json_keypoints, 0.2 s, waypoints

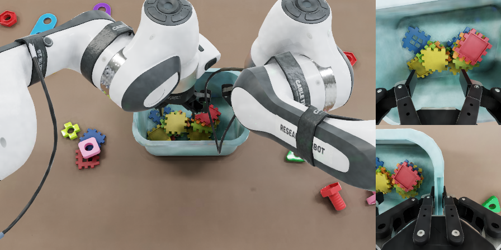R 507 -110 100, -1 12 -99, 6 -99 -12, 14. L 486 37 97, -3 -2 -100, -6 -100 3, 69. Camera 150 0 856, 38 2 -93, 6 -100 1
{"right": {"points": [508.3, -123.7, 219.0, 505.7, -92.8, 101.8, 507.8, -126.6, 97.8]}, "left": {"points": [489.7, 39.5, 216.6, 483.3, -7.9, 97.8, 489.0, 81.4, 95.6]}}

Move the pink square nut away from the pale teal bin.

{"right": {"points": [508.3, -123.7, 218.9, 506.2, -99.8, 100.9, 507.4, -119.7, 98.6]}, "left": {"points": [494.6, 37.8, 248.6, 491.4, -6.6, 128.5, 497.1, 82.7, 128.6]}}
